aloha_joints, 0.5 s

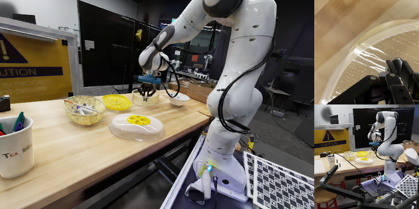R joints -25 8 3 -129 0 139 36, 505 -202 28, 2 -3 -100, 85 52 1, 14. Camera 47 514 334, 42 -83 -36, -85 -50 16
[-0.431, 0.148, 0.054, -2.251, -0.007, 2.433, 0.636, 0.16]

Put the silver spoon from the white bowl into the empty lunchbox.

[-0.430, 0.146, 0.049, -2.276, -0.041, 2.481, 0.649, 0.39]
